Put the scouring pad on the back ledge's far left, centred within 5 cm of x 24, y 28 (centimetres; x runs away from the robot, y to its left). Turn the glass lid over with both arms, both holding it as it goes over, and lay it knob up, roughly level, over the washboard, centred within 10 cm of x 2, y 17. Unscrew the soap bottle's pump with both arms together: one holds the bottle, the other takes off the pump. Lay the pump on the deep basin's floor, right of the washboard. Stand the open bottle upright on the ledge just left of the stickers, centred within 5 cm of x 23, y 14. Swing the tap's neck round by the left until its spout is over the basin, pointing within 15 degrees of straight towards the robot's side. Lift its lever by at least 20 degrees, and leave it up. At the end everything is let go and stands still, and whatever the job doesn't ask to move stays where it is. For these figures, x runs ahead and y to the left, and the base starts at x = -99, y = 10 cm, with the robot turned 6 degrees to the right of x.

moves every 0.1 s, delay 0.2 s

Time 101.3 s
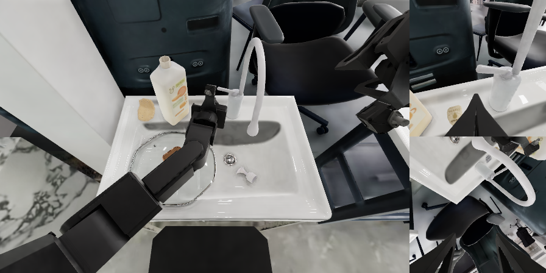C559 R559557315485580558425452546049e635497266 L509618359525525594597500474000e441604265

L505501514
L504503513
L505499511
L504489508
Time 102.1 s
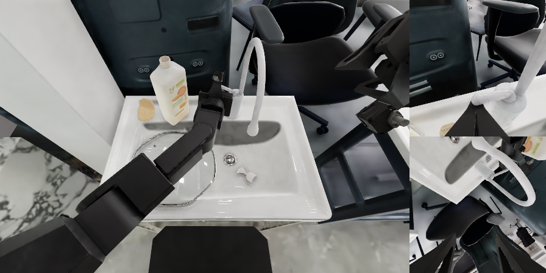C559 R559557315485580558425452546049e635497266 L513616369524529593597500475000e446601273

L509482503
L508484501
L505488500
L504490499
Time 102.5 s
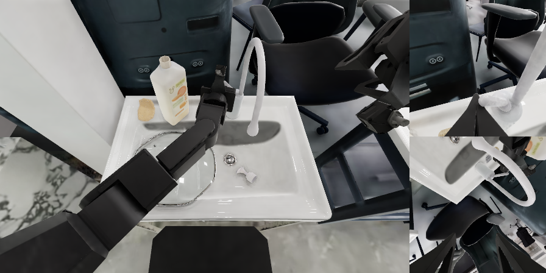C559 R559557315485580558425452546049e635497266 L515613370524529593597500475000e447600275

L504491499
L504491499
L503493499
L503496499
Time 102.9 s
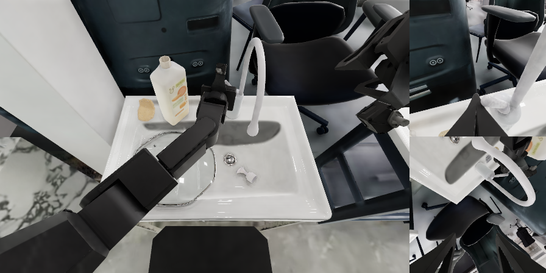C559 R559557315485580558425452546049e635497266 L515612370524528593597499475000e447600275

L502497500
L502497500
L502497500
L502498500
L501498500
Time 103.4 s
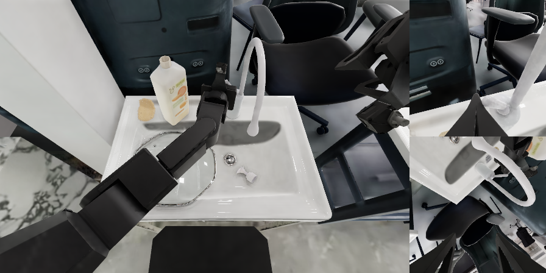C559 R559557315485580558425452546049e635497266 L515611370524527593597499475000e447600275

L501498500
L501498500
L501498500
L501498500
L501498500
L501498500
L501498500
L501498500
L494499493
L488500485
L483499473500501500500
L479508463497500501500
L474515455495500502540
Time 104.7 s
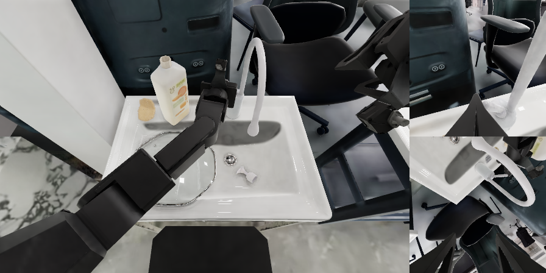C559 R559557315485580558425452546049e635497266 L515604367526522594596499473000e444601272

L472513453495501502540
L470508452495502502540
L469508452494502502540
L471509457495502503528
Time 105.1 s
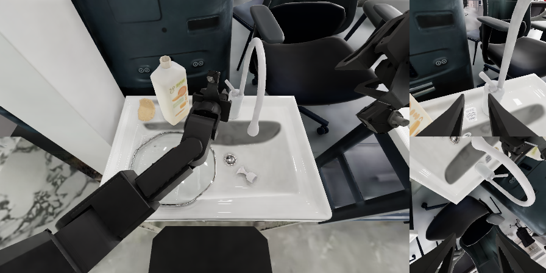C559 R559557315485580558425452546049e635497266 L509603350530525592595498470043e434604263

L474510463495502503513
L479513473495501503500e478500473
L482514481496500503500e484500477
L485517490495498502500
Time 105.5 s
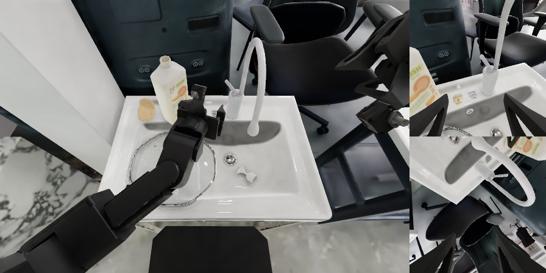C559 R559557315485580558425452546049e635497266 L503600338534527590594498465070e425604255

L484517497496498503500
L485517499496498503500
L485518499496497503500
L486517499496497503500
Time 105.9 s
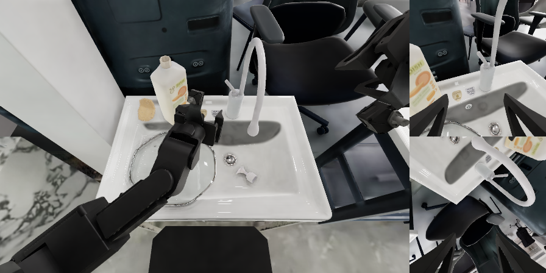C559 R559557315485580558425452546049e635497266 L502600334536527589593498464070e423604251

L487518499495497503500
L490515499496498502500
L494510500
L496508500
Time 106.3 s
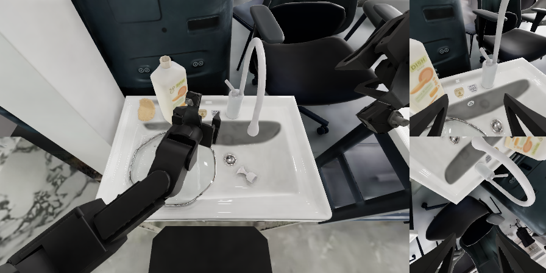C559 R559557315485580558425452546049e635497266 L500602334534529589593499465070e422604250

L498506500
L499503500
L499501500
L500501500
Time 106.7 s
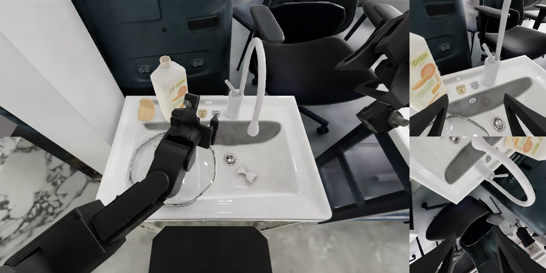C559 R559557315485580558425452546049e635497266 L499604334533531589594499465070e422604250

hold
hold
hold
hold
hold
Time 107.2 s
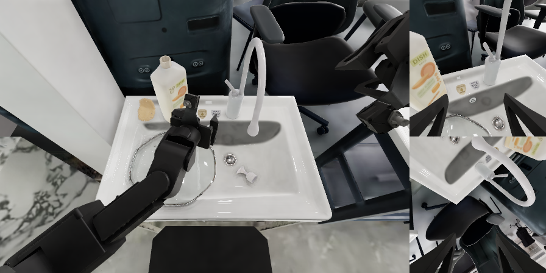C559 R559557315485580558425452546049e635497266 L499604334533531589594499465070e422604250

hold
hold
hold
hold
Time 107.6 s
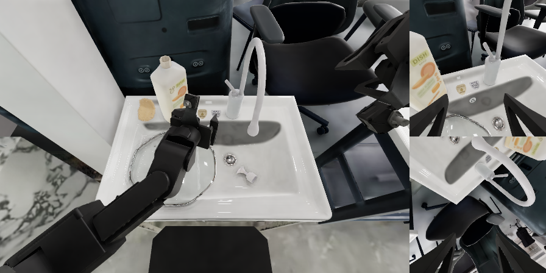C559 R559557315485580558425452546049e635497266 L499604334533531589594499466070e422604250

hold
hold
hold
hold
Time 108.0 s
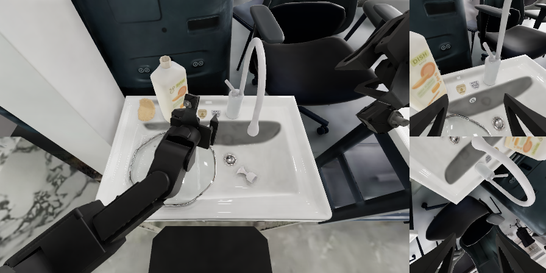C559 R559557315485580558425452546049e635497266 L499604334533531589594499466070e422604250

hold
hold
hold
hold
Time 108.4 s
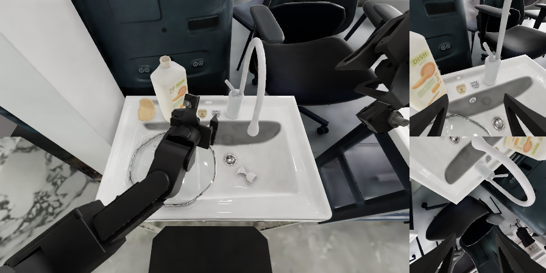C559 R559557315485580558425452546049e635497266 L499604334533531589594499466070e422604250

done
